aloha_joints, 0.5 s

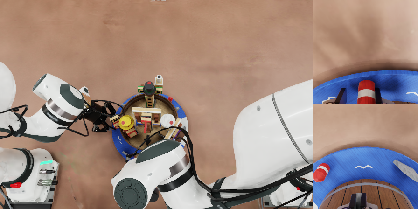R joints 52 24 41 -118 -41 128 -54, 40 45 115, 26 -2 -96, 11 99 1, 9. L joints -27 7 -27 -159 -98 155 -28, 181 195 36, -19 -52 -83, 94 -34 0, 40. Camera 0 1 849, 32 1 -95, 1 -100 0
[-0.468, 0.124, -0.470, -2.774, -1.719, 2.700, -0.486, 0.45, 0.911, 0.421, 0.709, -2.067, -0.713, 2.229, -0.948, 0.11]

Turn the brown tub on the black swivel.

[-0.483, 0.100, -0.483, -2.789, -1.773, 2.695, -0.480, 0.46, 0.936, 0.476, 0.694, -1.991, -0.694, 2.190, -0.922, 0.00]
